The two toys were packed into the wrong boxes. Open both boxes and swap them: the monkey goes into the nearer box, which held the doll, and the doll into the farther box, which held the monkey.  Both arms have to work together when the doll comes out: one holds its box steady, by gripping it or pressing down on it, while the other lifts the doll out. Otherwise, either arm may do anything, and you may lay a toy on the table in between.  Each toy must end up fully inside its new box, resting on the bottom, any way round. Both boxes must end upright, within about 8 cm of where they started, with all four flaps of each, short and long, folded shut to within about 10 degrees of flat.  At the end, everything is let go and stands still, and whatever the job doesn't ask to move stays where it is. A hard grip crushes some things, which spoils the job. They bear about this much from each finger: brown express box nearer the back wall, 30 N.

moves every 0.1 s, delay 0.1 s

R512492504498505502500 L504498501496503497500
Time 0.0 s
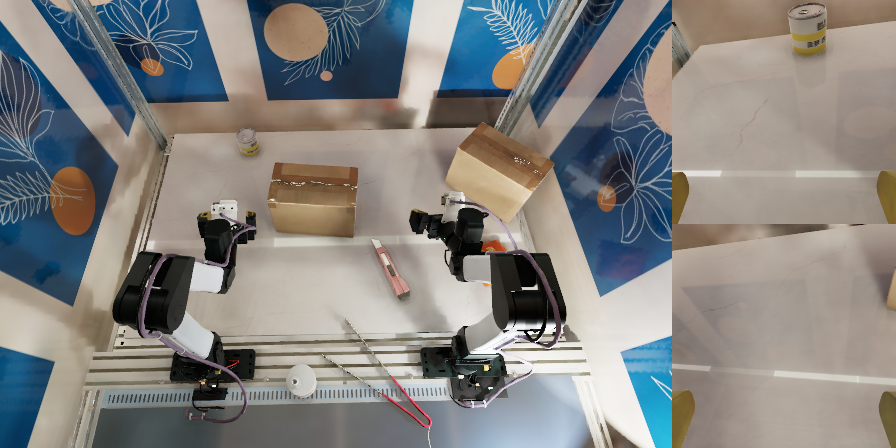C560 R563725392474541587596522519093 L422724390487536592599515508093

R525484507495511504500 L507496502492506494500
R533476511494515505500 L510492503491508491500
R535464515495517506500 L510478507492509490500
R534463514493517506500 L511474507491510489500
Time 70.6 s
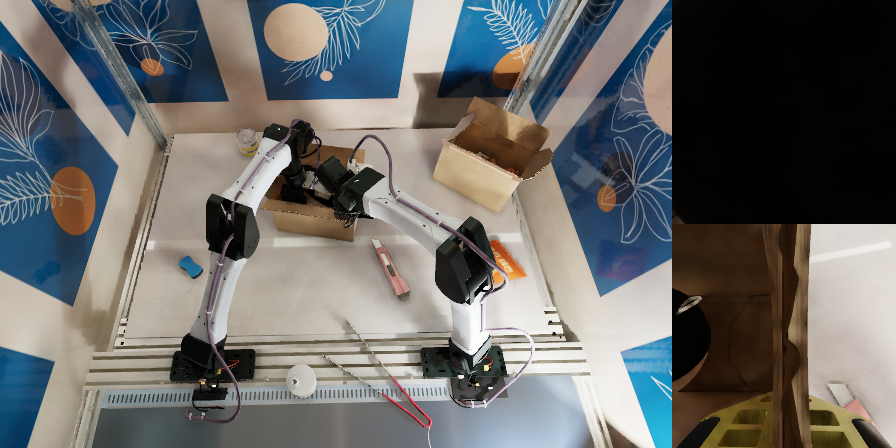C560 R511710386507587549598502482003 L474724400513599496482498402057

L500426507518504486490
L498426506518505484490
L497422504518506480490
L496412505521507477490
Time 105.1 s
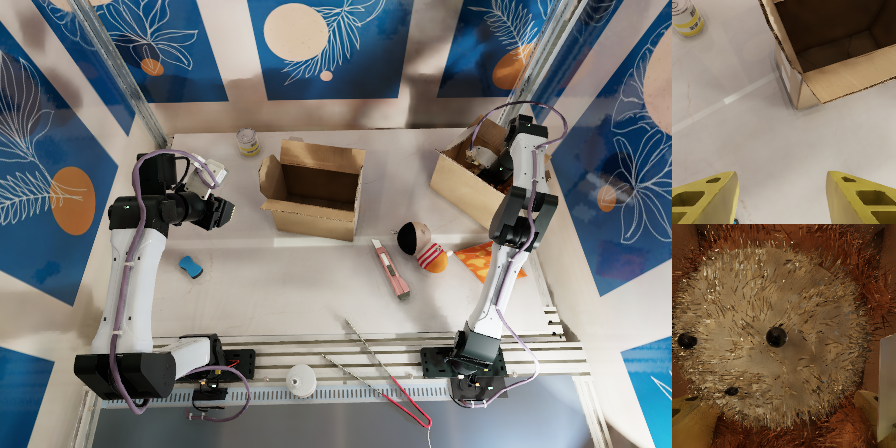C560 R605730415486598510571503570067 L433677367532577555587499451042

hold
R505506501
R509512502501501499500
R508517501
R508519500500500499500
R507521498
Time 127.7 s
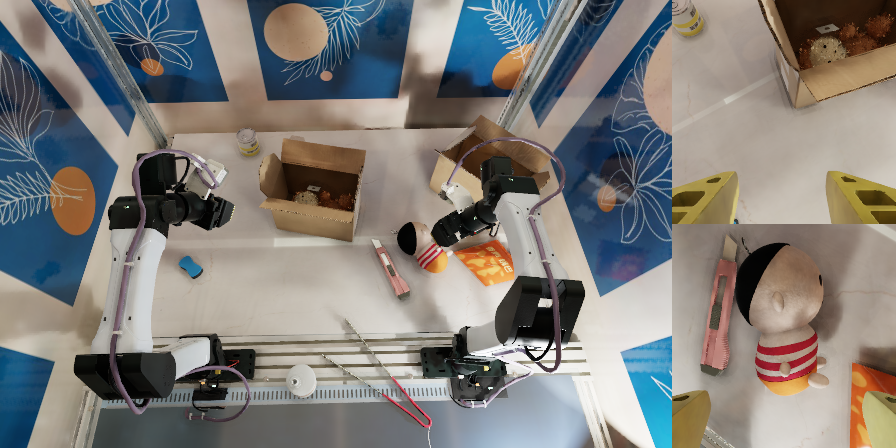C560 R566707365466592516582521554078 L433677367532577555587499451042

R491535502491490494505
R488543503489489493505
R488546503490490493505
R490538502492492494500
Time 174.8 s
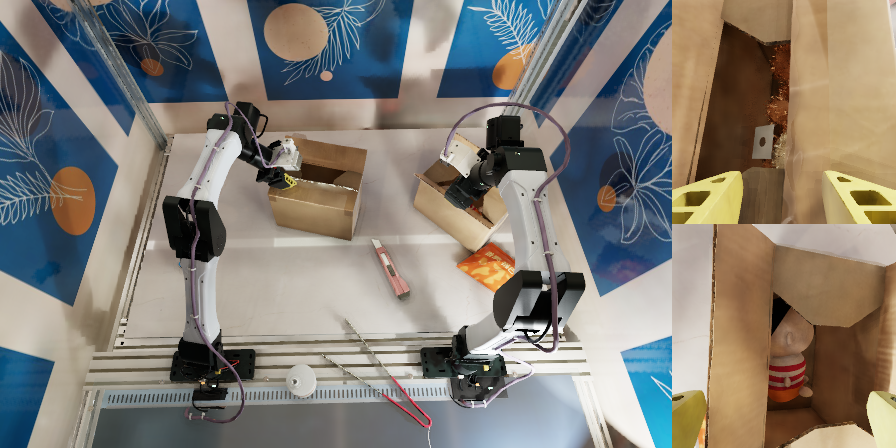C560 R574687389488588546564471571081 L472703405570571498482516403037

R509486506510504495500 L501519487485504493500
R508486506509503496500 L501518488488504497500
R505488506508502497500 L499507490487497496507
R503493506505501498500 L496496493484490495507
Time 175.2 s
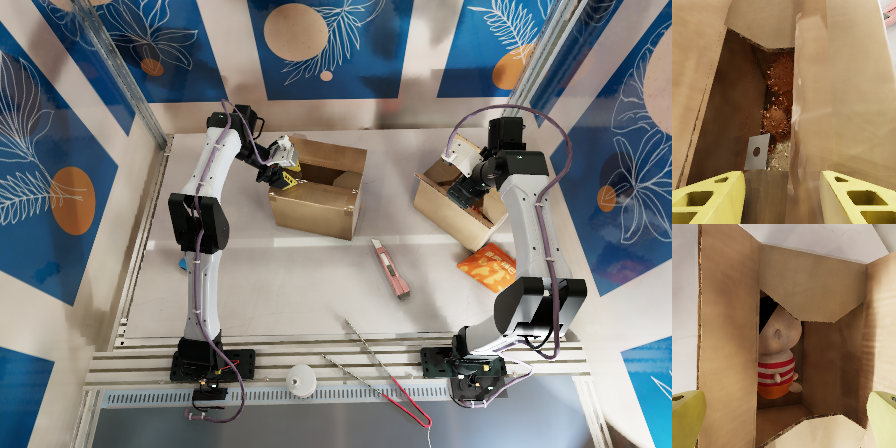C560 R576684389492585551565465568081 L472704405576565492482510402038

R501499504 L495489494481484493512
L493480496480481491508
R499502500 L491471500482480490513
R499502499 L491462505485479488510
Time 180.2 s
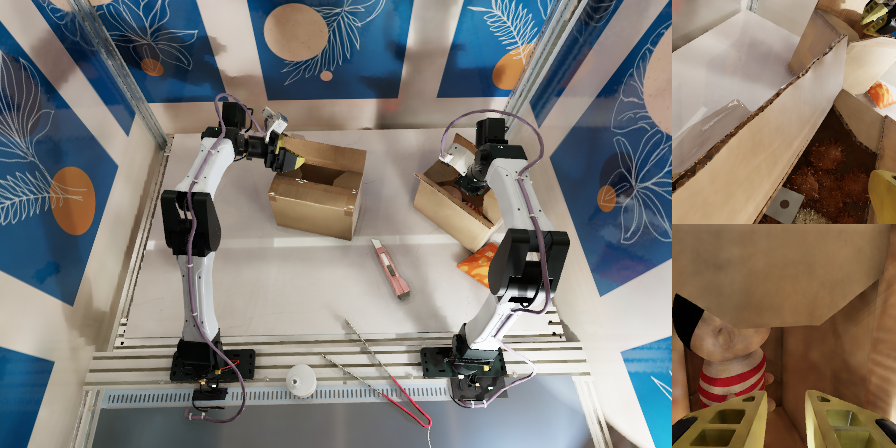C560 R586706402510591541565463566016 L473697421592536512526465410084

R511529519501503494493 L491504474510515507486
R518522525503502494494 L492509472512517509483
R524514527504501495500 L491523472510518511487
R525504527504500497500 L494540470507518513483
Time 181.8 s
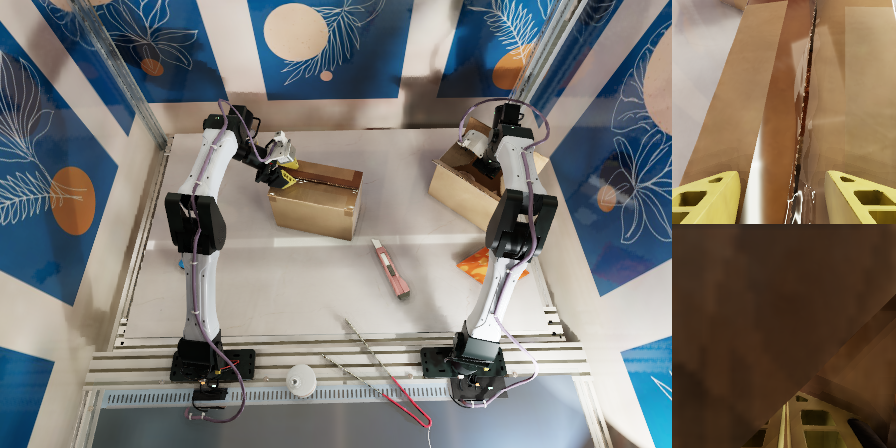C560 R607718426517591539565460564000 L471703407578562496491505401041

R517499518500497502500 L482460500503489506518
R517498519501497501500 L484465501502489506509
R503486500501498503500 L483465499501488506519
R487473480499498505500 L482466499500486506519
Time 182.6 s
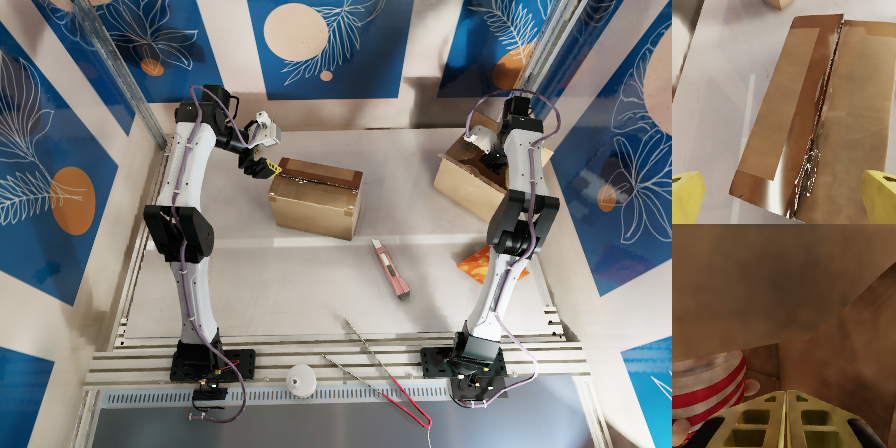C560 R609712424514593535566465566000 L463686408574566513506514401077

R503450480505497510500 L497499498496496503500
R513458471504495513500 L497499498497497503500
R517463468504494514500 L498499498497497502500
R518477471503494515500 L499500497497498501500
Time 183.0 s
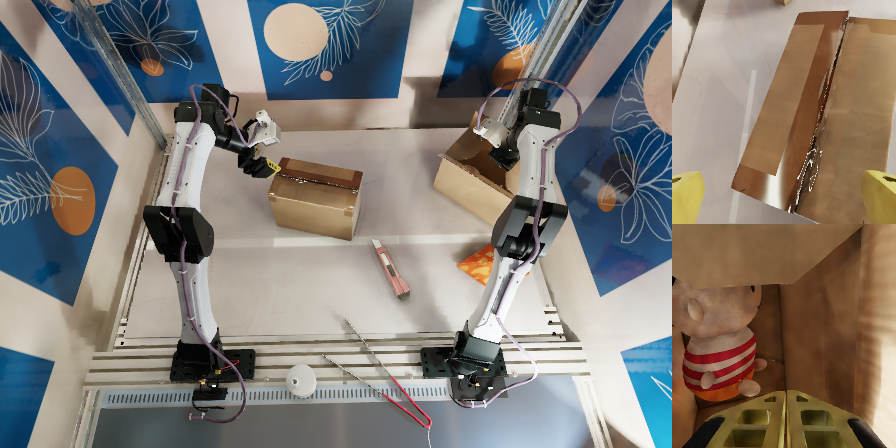C560 R611703419506593536569470566000 L462685408573567515508514401077

R512493476502492517500 L500500496497499501500
R504501482502492515500 L500500496
R500509493503492513500 L501499497
R498514504505493511500 L501500498
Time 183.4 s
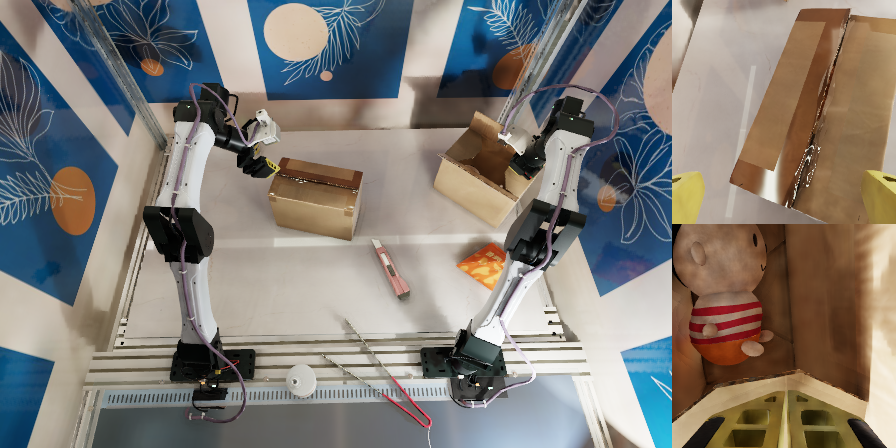C560 R618703411494593536572479567000 L461685408572568515509512401077

R497509509508493509500
R496509510509494508500
R494510505507495506500
R495511501505495504500
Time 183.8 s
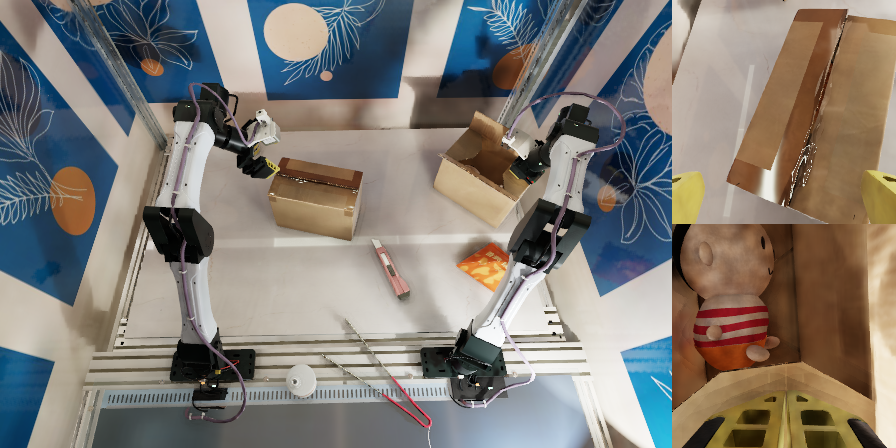C560 R618705411487591540571481568000 L461685407572568514509511401077

R493497499502497502519
R489482498500497502519
R485473497498498502514
R486466506501497499523
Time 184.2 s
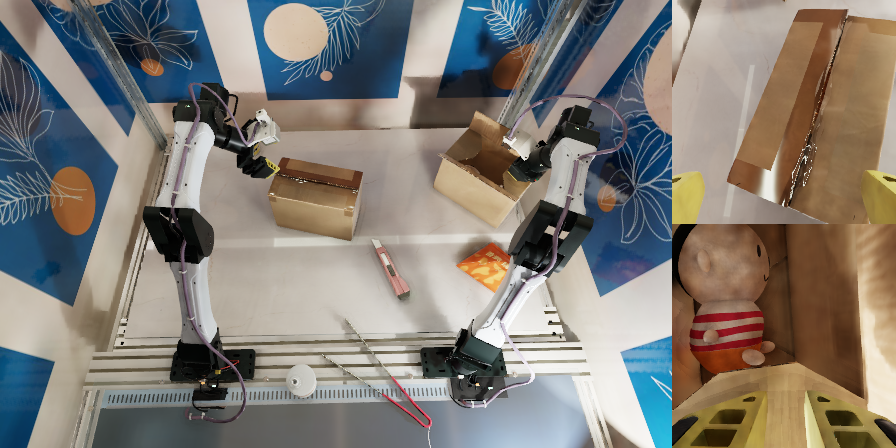C560 R617703411486589543571479567018 L461685408572568514509511401077

R490468514504498497523
R494480514503499498513
R497487512503500498524
R499489510503501498523
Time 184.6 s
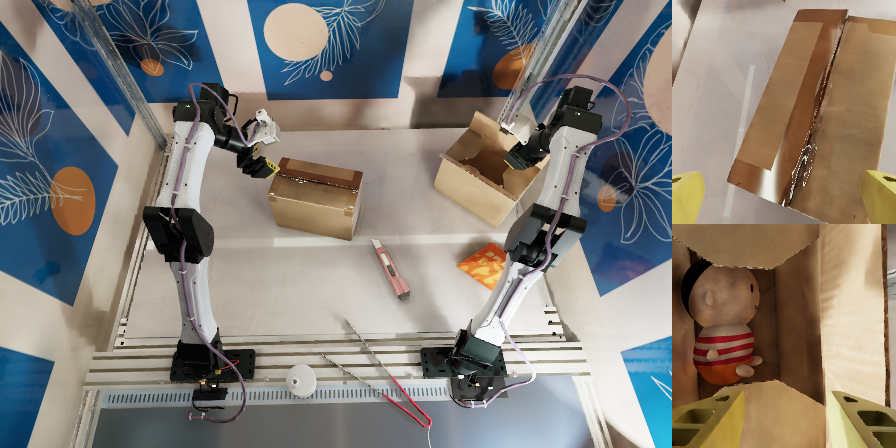C560 R614692416488587547568472568046 L461685408572568514509511401077

R499488509504501497512
R499487510505500497500
R500487510505500498500
R501485511506500497500
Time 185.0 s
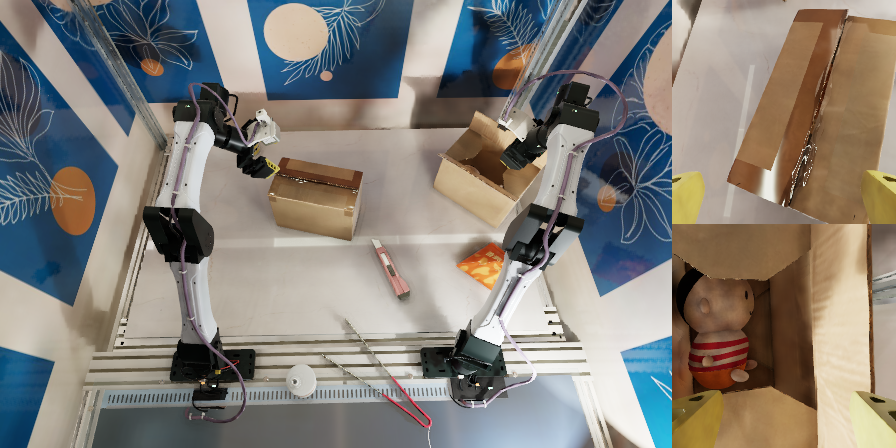C560 R613690417490587549567470568063 L461685408572568514509511401077

R502484512506500497500
R501488512506500498500
R501488512506500498500
R501492509504500498500
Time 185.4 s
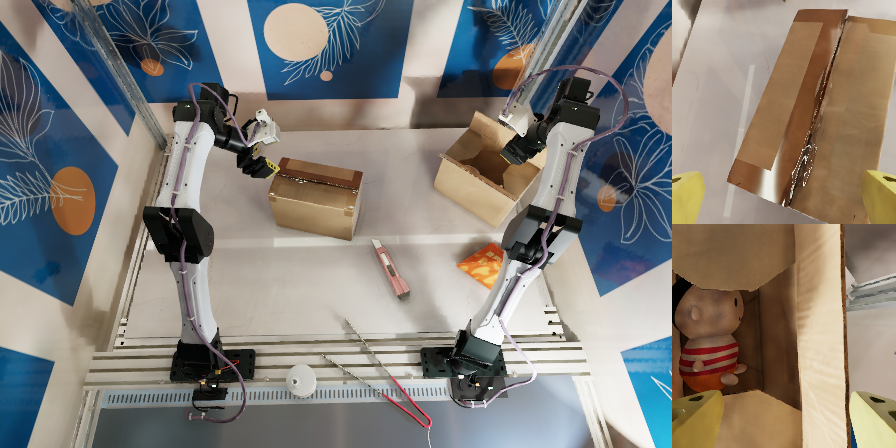C560 R613687419492585552566466567063 L461685408572568514509511401077

R502492509504500498500
R502492509504500499500
R502494508504500499500
R502496507503500499500
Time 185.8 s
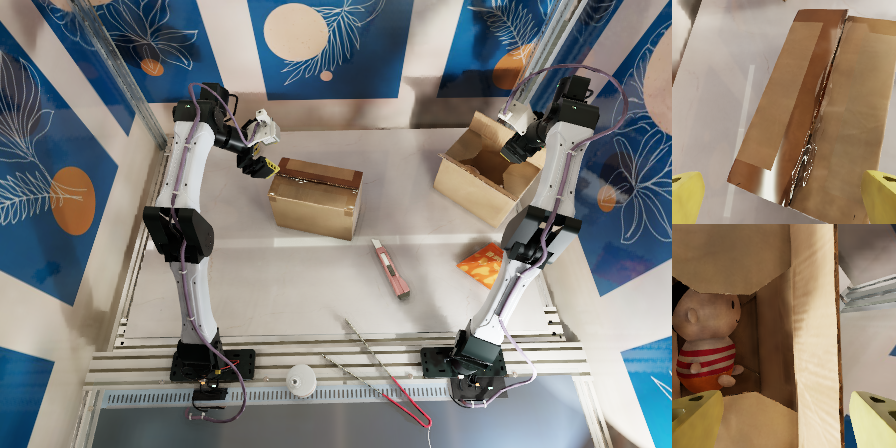C560 R613686420493585553566464566063 L461685408572568514509511401077

R502497506
R502497506
R502497506
R501497505
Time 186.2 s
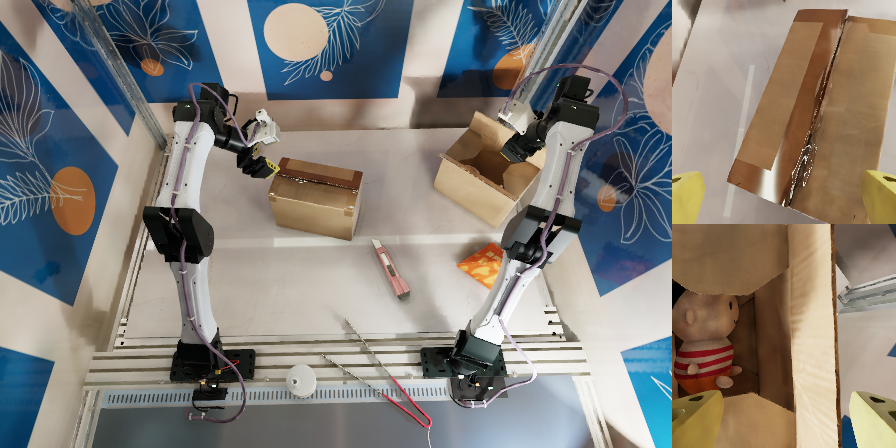C560 R613686420493584553566464566063 L461685408572568514509511401077

R501497503
R500498501
hold
hold
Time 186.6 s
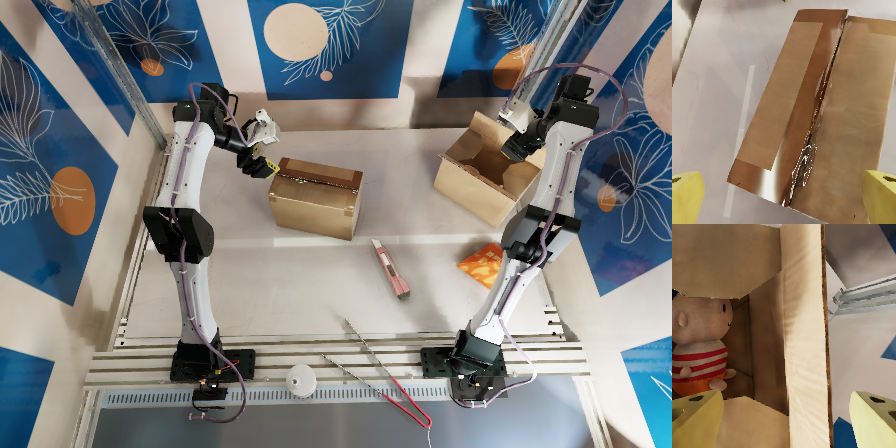C560 R613685421494583555566462565063 L461685408572568514509511401077

hold
hold
R503502513504496500500 L510513502498501502492
R506504526508493500500 L519525503495502503492
R507506533510490499500 L523533504493502505483
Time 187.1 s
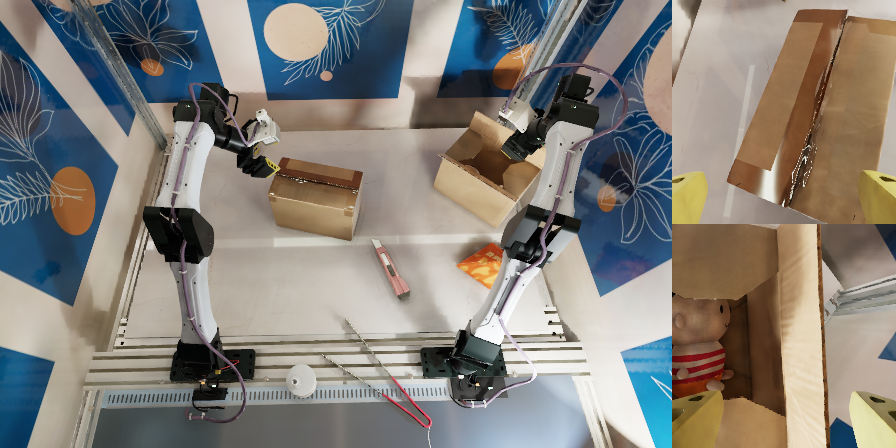C560 R614685423494583556565461565063 L462685407572568514509511401072

R506520530508490502500 L526541505491502507483
R506529524505490504500 L525542506492500509483
R503523516504492504500 L516530506495499508483
R503530510501494506500 L513527506496498508483
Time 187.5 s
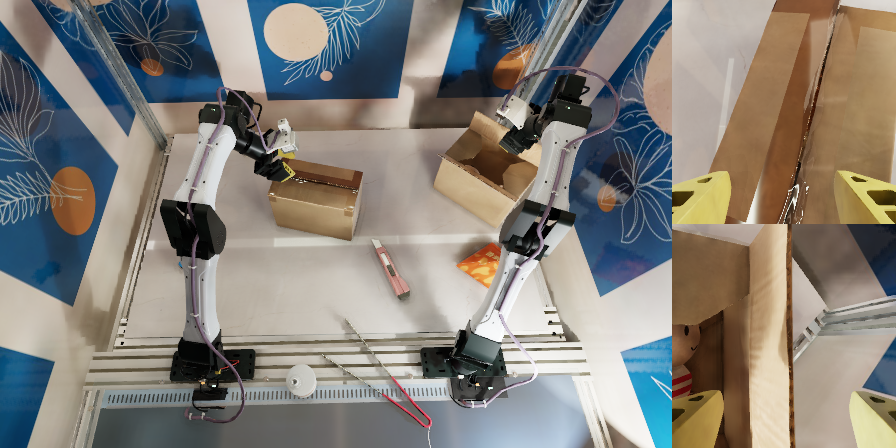C560 R615690432490579561561456566063 L471696407569572504503503400047

R501535506499495508500 L512529507496498508483
R491525492496496511496 L509535506495499508483
R483512478493496514500 L507540504495500507486
R482502475494497513500 L503533503496500506493
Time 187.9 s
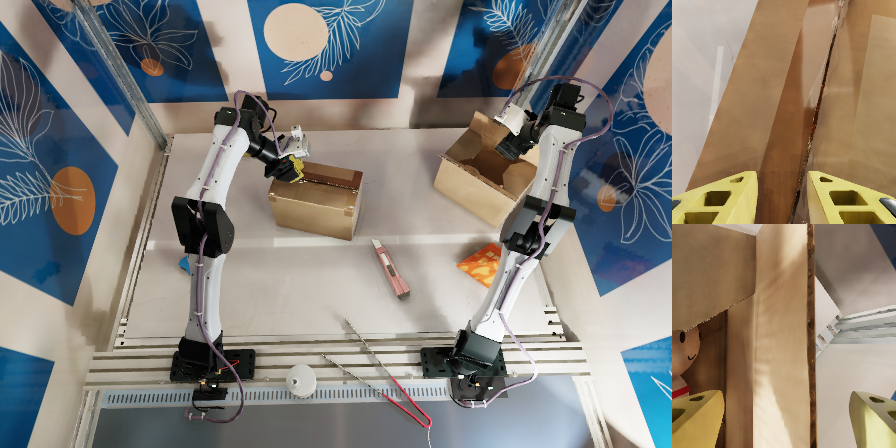C560 R614699434484579559562462569062 L476702407565576500502498400021

R479489469494498514493 L501532503497500506495
R476484463492498515493 L501535502497501506500
R474486460489499517485 L501531501497501506500
R474493459486500518489 L501528499497501506500
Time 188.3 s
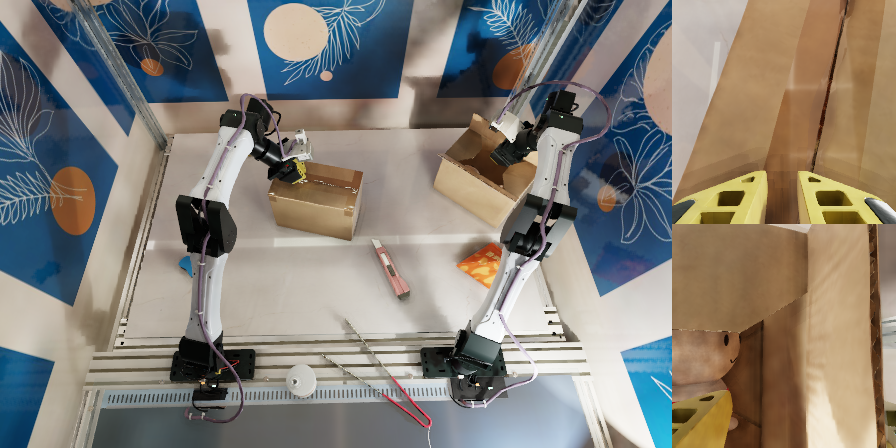C560 R610702429475582552564473572052 L476705407564577500501498400014

R480506464483500517488 L500526498497500506500
R486515467482501515493 L499524497497500506500
R491515475486500512500 L494510495498498505519
R494520482488500512500 L489496493498496504519
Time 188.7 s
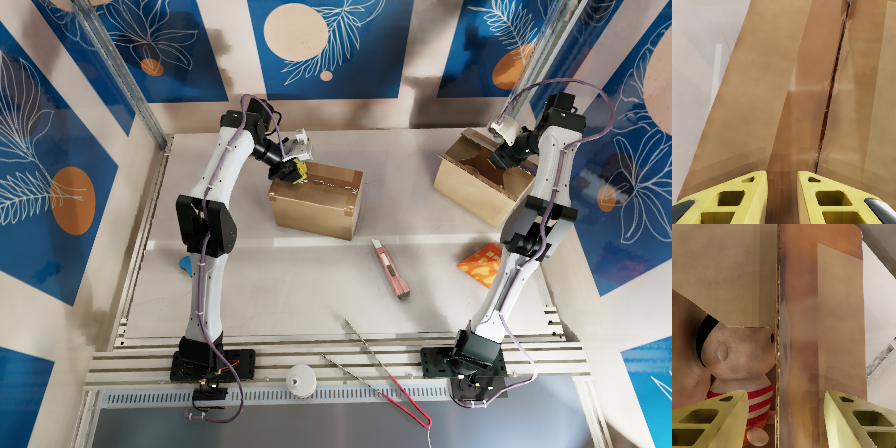C560 R606702423468584544566486574037 L477705407565576500501499400018

R496520485490499511500 L483482492499494504510
R496515488492499510500 L483479493500494504500
R496513487493499509500 L478466492502494502523
R496513487493499508500 L473454493505494499523
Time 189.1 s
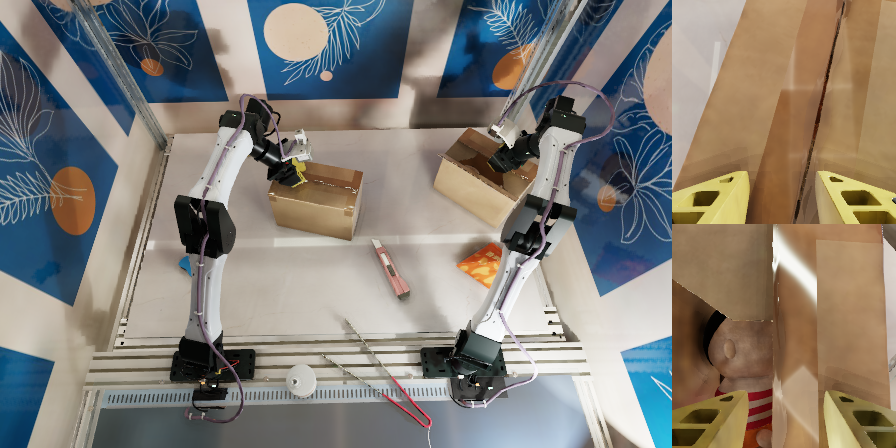C560 R606705422465584541567492574037 L476704406564577500502498400037

R497513487493498507500 L473452494507494498512
R493490482496499500510 L469448497510493498523
R489466478498500494510 L467447500512492498523
R485454474501501489523 L476459498509494499512
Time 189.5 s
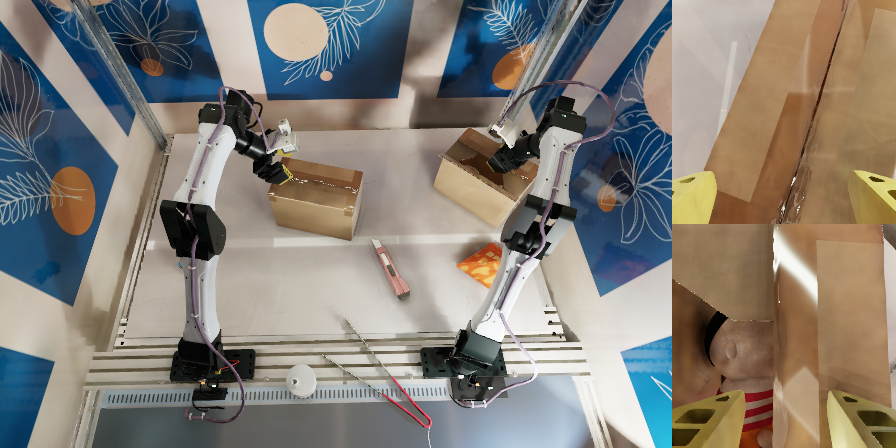C560 R606705421465584540567492574043 L467694408564576509509504400071

R482442471503501487518 L485470497506496499500
R482446473504501489510 L495480494503499499500
R483455472505502488514 L498485493
R484471469503503488514 L500486493
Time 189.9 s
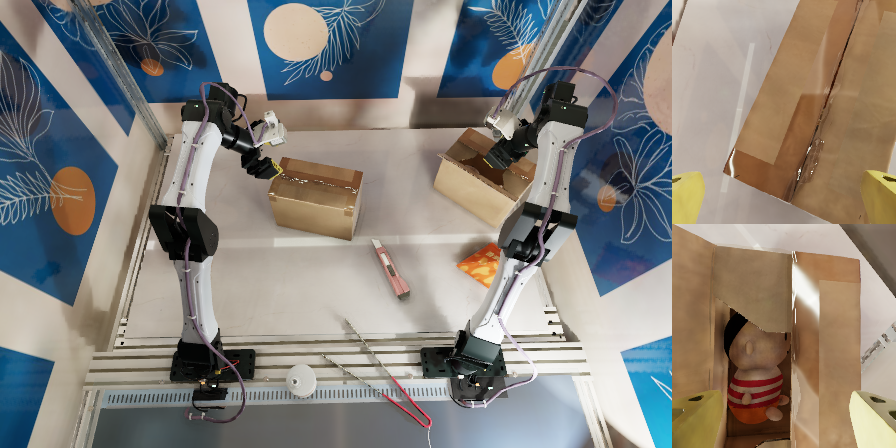C560 R600689417475586546565480573067 L462689409564575515514509401077

R486479472503503488507 L500487493
R486481478507503489505 L500487494
R490486481508503490505 L500488495
R492493481507503492500 L501491496
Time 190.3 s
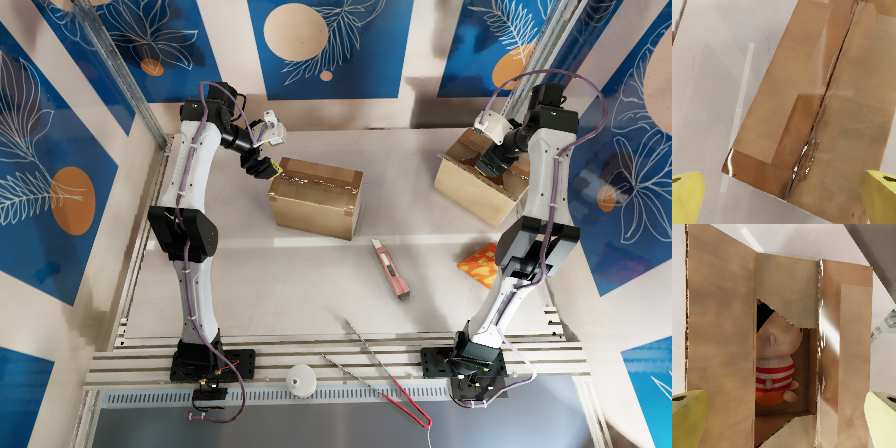C560 R594685409484587547563472573080 L462687408564575515514509401077

R494492486508502493500 L500496499
R496492489507502494500 L500500500
R496492491507502494500 L500503501
R497491491506502495500 L500503501
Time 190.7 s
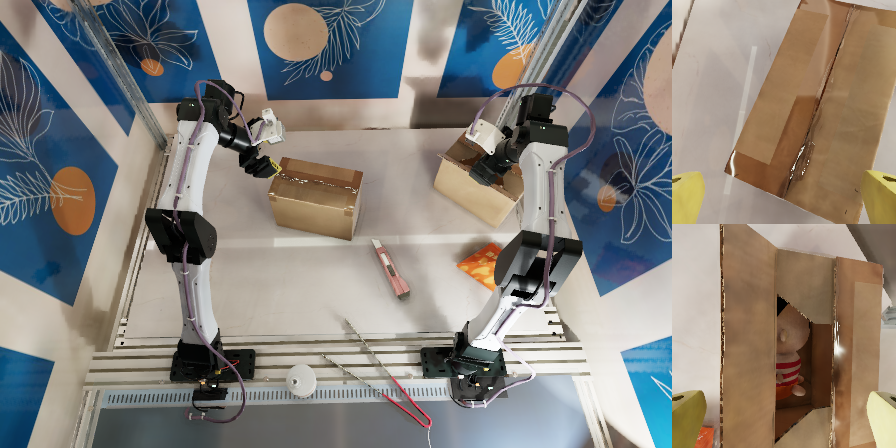C560 R591686405490586551562466571081 L462685407565574517513510401077

R496492490505502495500 L500503501
R497492489505502496500 L500503501
R496493488505501496500 L500503501
R498493490504501497500 L500503501
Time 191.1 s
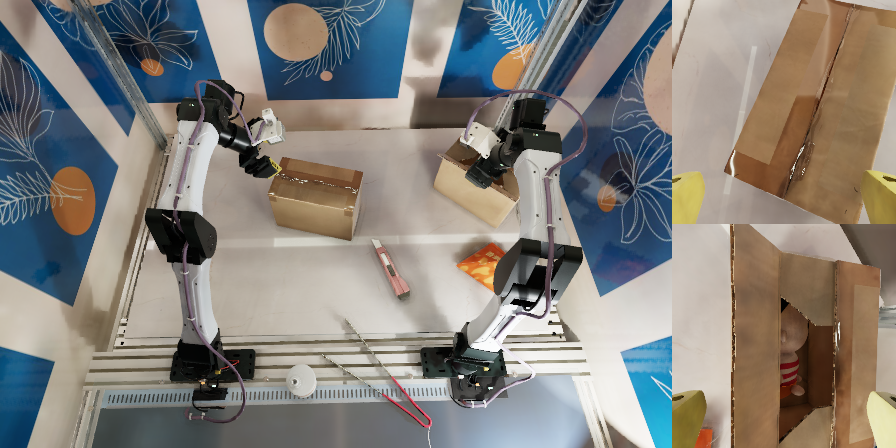C560 R589686403493584553561461569081 L462685407565574516513510401077

R500492493503501498500 L500503501
R502492494503501498500 L500503501
R502493494 L500503501
R502493493 L500503501
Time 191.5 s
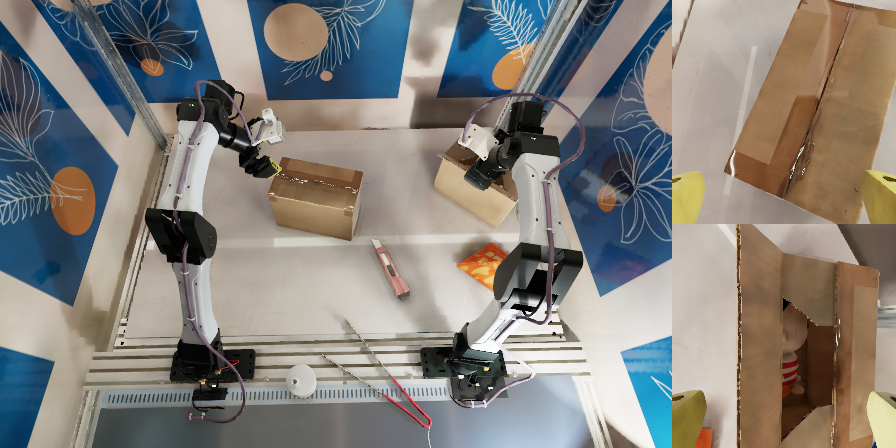C560 R588685403494584554560459569081 L462685407565574516513510401077

R501494493 L500503501
R501494493 L500503501
R501496496 L500503500
R501499498 L500503500
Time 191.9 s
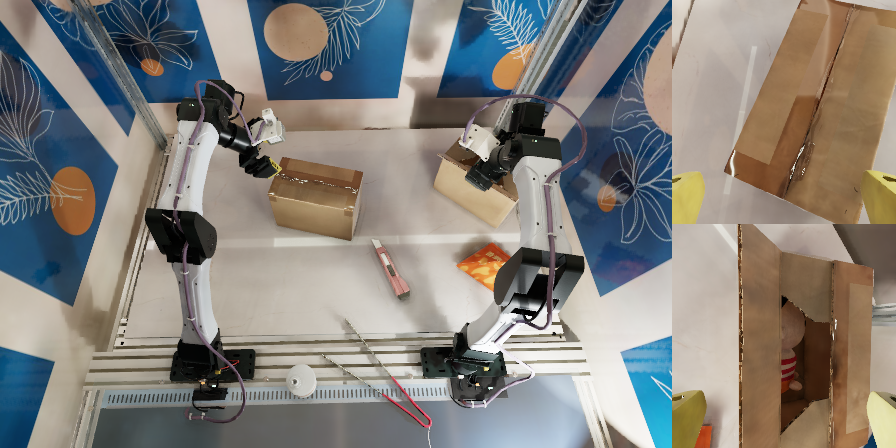C560 R588684401496583556560457568081 L462685407565574516513510401077

R501502500 L500503500
R501502500 L500502500
L500502501
L499502501
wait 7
R501515504501499498500
R503529508503498496500
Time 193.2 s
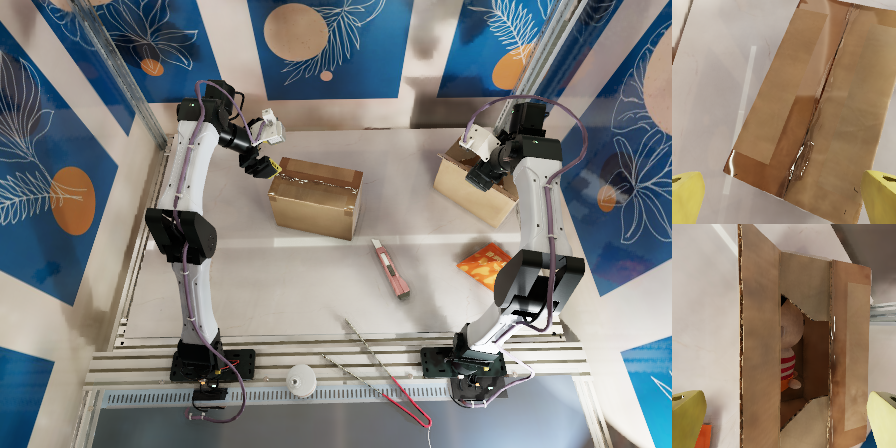C560 R588684401496582556560457567081 L462685407565574516513510401077

R510539510502499496500
R516533513504499497500
R518512519505499499500
R518503520503498502500
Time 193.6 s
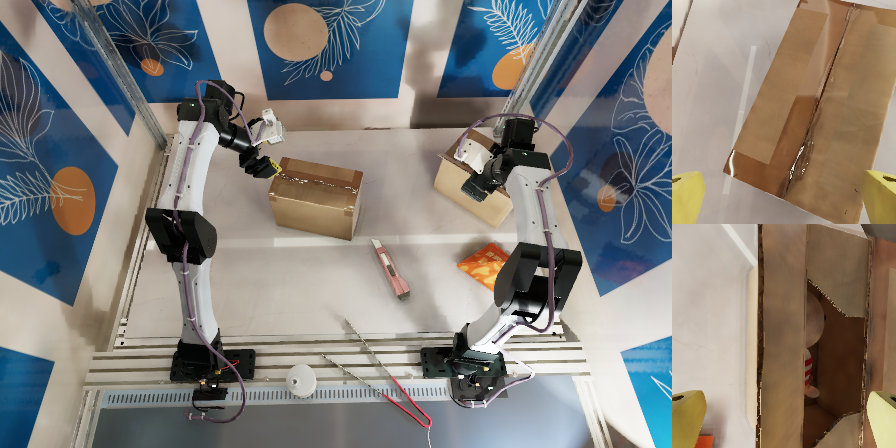C560 R590696402497584555560457568081 L462685407565574516513510401077

R515497520496497508491
R512491521492495514491
R512493520487495519482
R510504515483495523482
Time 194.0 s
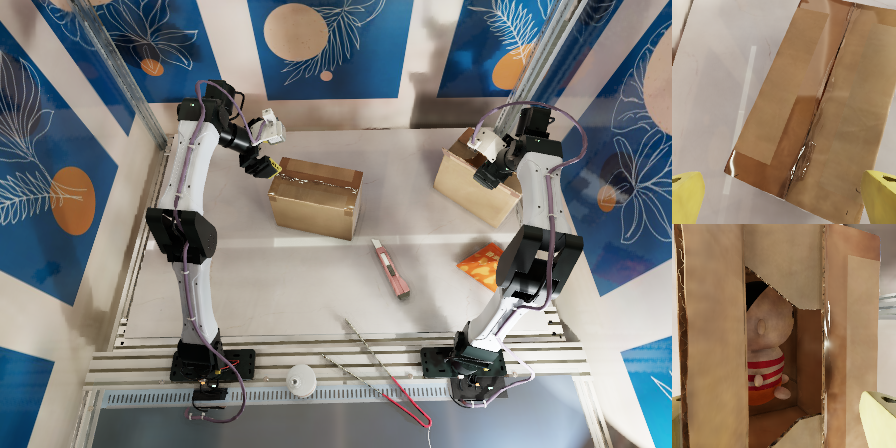C560 R599694410495584555562460567070 L462685407565574516513510401077

R507521511482494523482
R504534507482494523482
R497539500483494520482
R494537497485495518489
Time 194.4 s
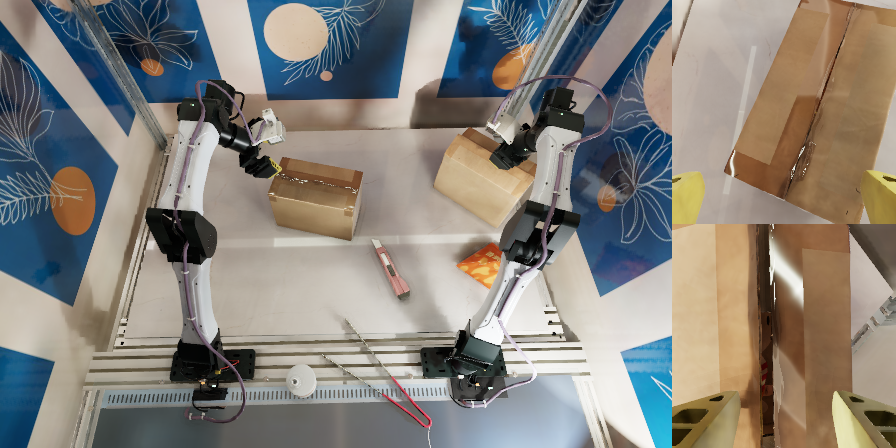C560 R607697420481587546567477571042 L462685407565574516513510401077

R490533492487495516500
R489529491489496515500
R489522490491496512500
R490521491492497510500
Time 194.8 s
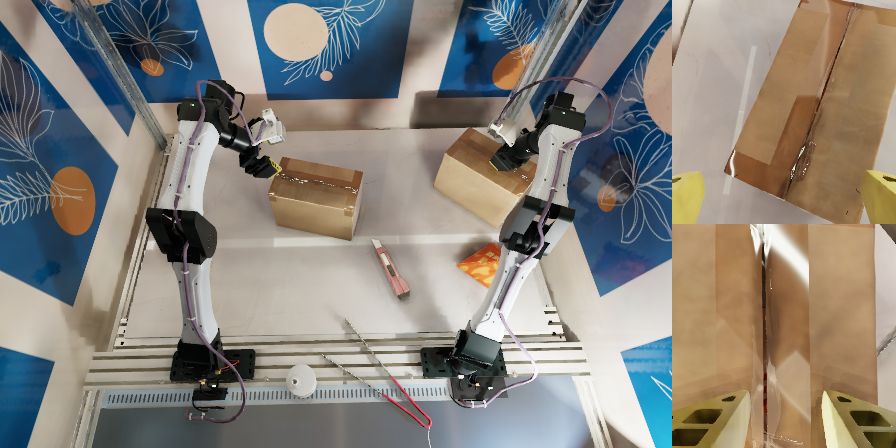C560 R608704421473588540567488573035 L462685407565574516513510401077

R490521491492497508500
R490521492492497508500
R495496496499497503507
R499471500506497498507
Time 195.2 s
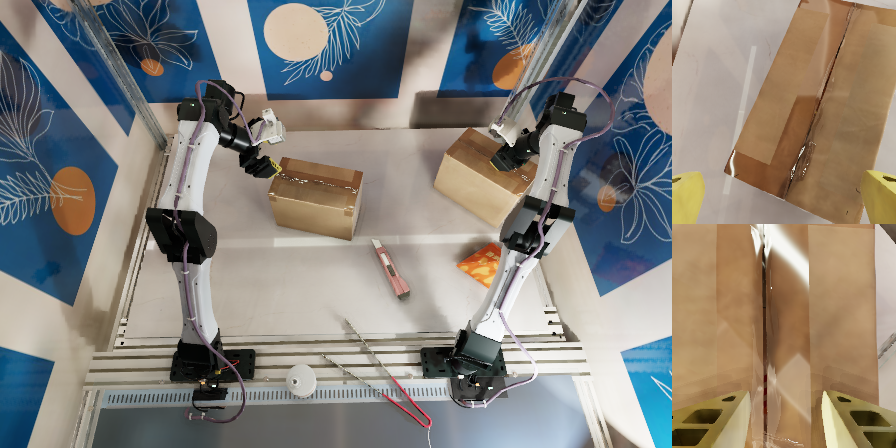C560 R608704421471587540567489573036 L462685407565574516513510401077

R499463485508497499514
R500459470509497500510
R501465456507497503514
R505457458510497502510
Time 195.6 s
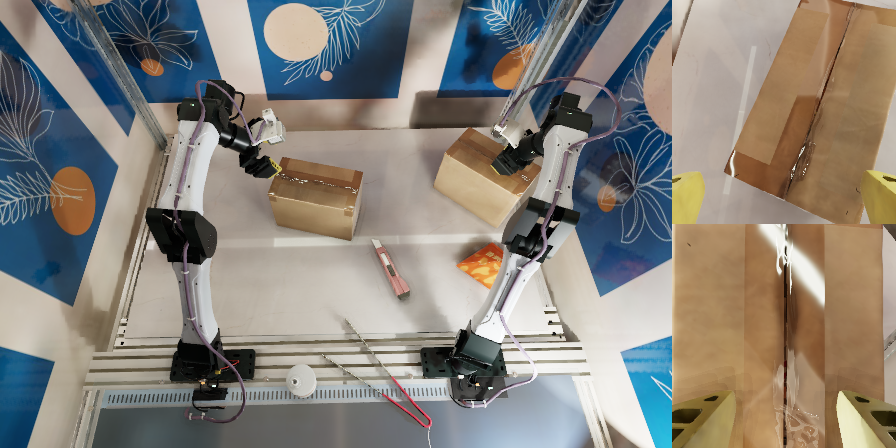C560 R608700415471587539566489574053 L462685407565574516513510401077

R505459467511497501505
R500467466508496503509
R496475465505496504509
R494479464503496505506
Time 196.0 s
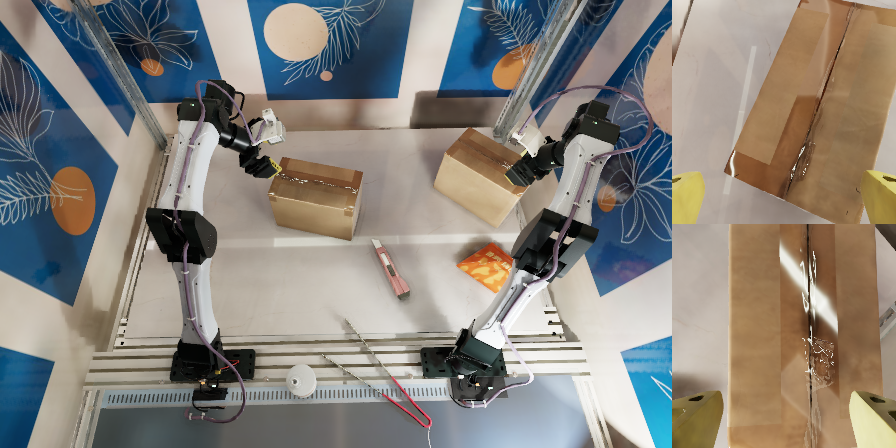C560 R611691404470585544567485573066 L462685407565574516513510401077

R493479467503497505500
R493478472503497504509
R493480475503497503509
R494481478503497503505
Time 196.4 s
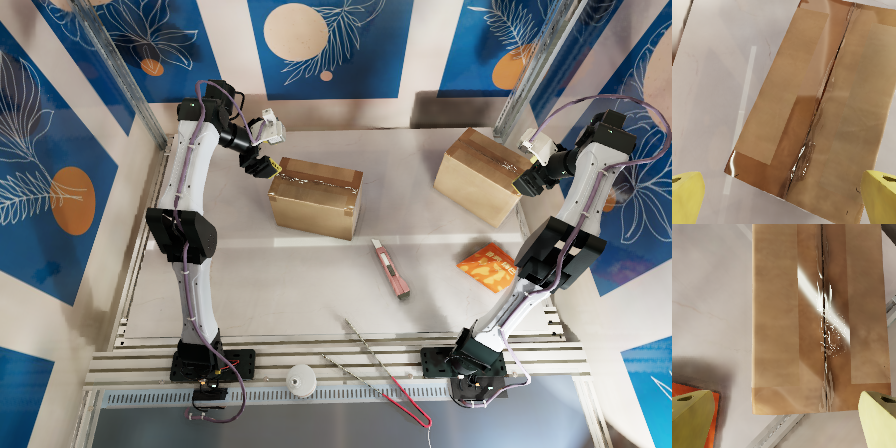C560 R613688396470584545567485573075 L462685407565574516513510401077

R493483480502497503500
R493484482502498503500
R492484483502498503500
R492482483503498503500
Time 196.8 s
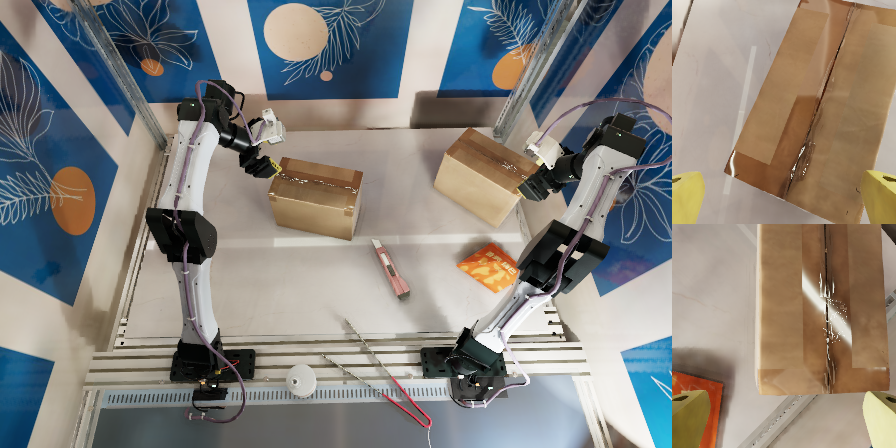C560 R615687393470584546566484573077 L462685407565574516513510401077

R492482483503498503500
R491484484502498503500
R490486487502498503500
R489488489501498503500
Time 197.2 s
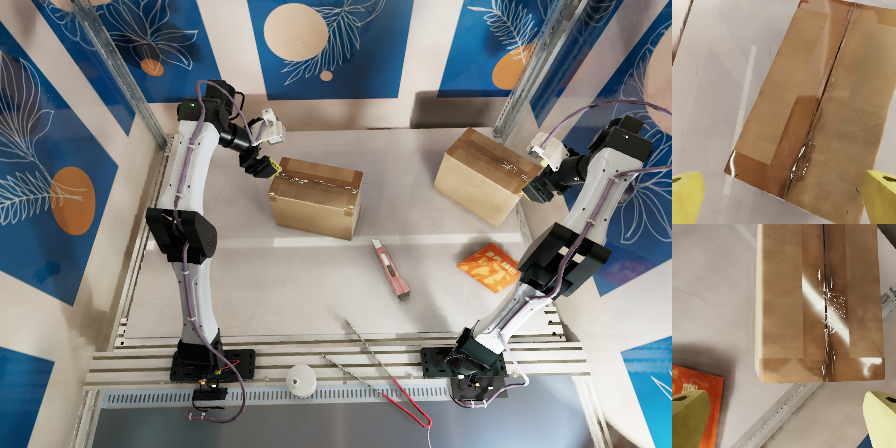C560 R616685391470583546566483573077 L462685407565574516513510401077

R489488490502498503500
R489487490502499503500
R489487490502499503500
R491489492502499503500
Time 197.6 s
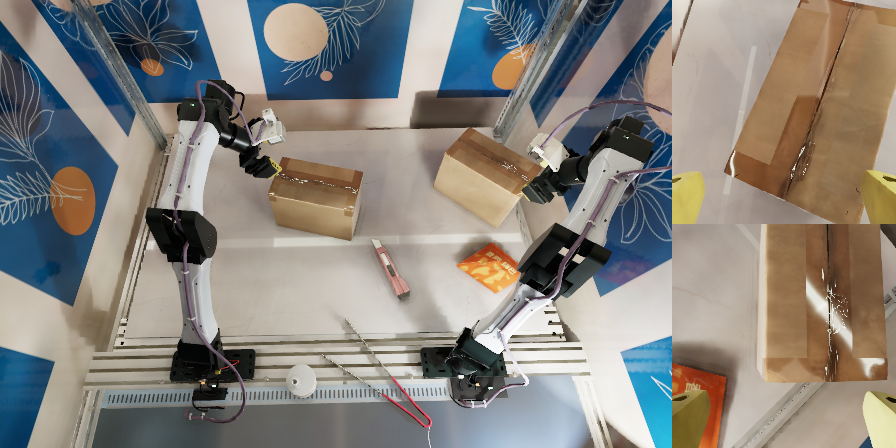C560 R615684390469583547566483574077 L462685407565574516513510401077

R493493495
R497500498
R499503500
R501503500
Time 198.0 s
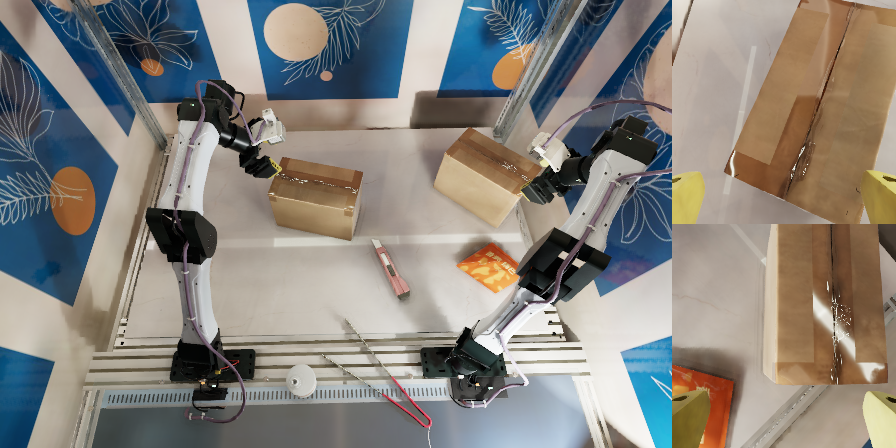C560 R613681388467581548565483574077 L462685407565574516513510401077

R501502501
R501502501
R501502501
R501502501
R501501501
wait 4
R496514495497497494500
R491527489494493487500
R492527488495493485500
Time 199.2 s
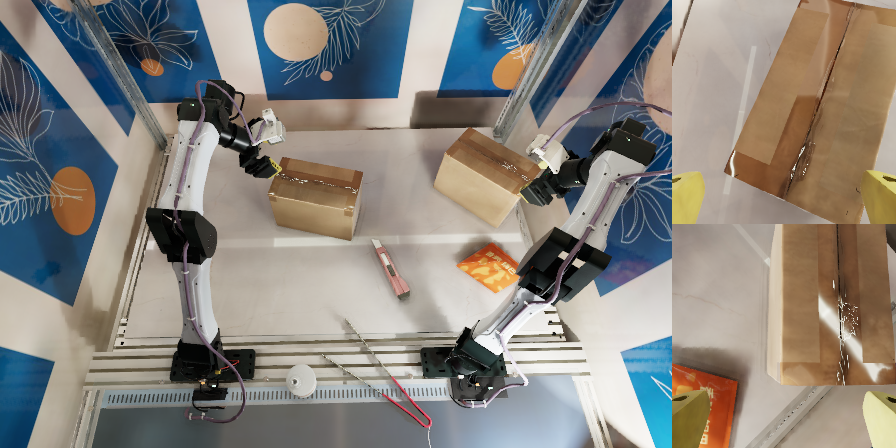C560 R612685387466583545565486575077 L462685407565574516513510401077

R490521486497491481508
R490516485498490479508
R490518483497491480500
R489520483496490480500
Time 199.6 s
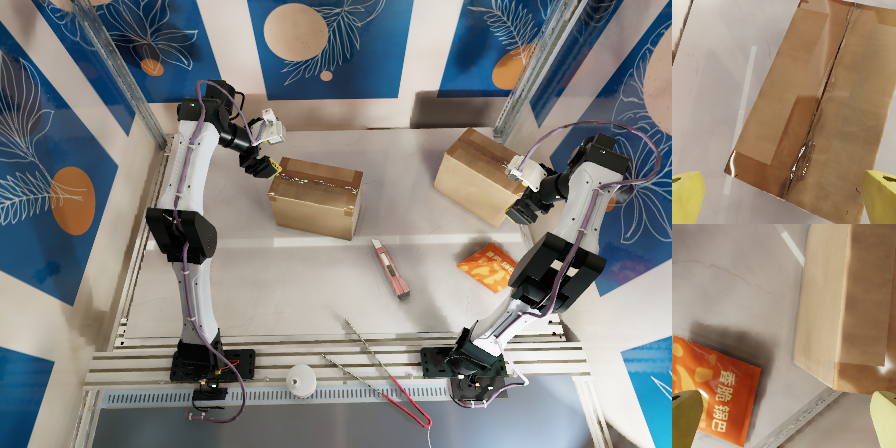C560 R606694380470589535556487582084 L462685407565574516513510401077

R489524482495491480500
R490523483496491480500
R490523484496492480507
R491524485496493480507
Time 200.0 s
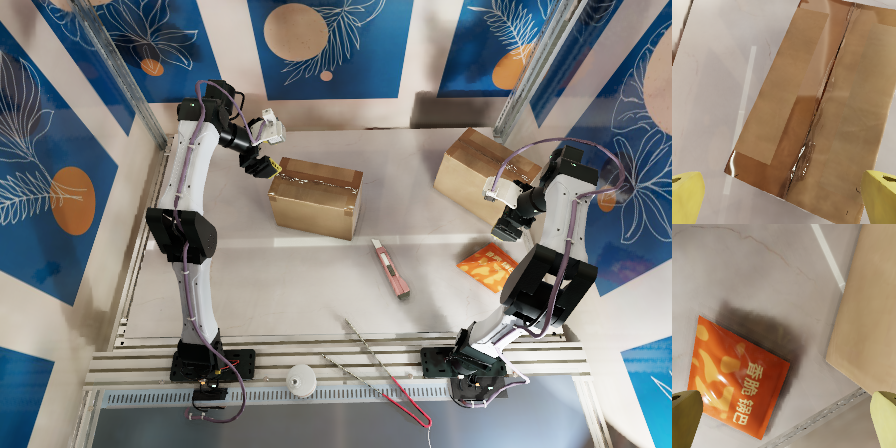C560 R598703373478594524546488588086 L462685407565574516513510401077

R493523487497495481500
R494527490498495483500
R497530494499496483500
R498531497500497484500
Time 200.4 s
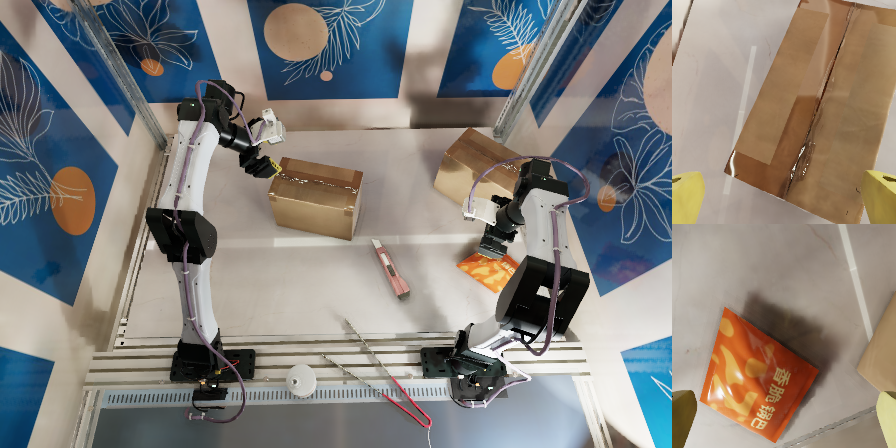C560 R591713367487598516535489593091 L462685407565574516513510401077

R499533500501497486500
R501533503502498487500
R502535504503499488500
R504524507504500490500
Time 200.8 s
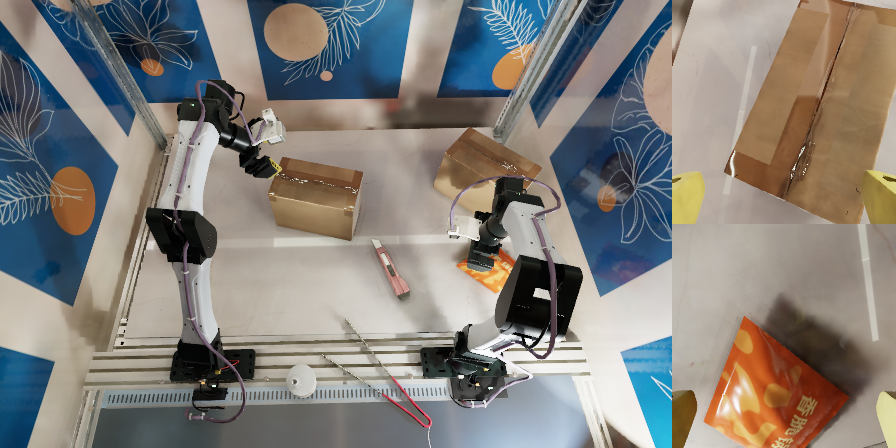C560 R587726363493599511528492596091 L462685407565574516513510401077

R505525507504501491500
R505528507504501492500
R504535504502501493500
R505536503501502494500
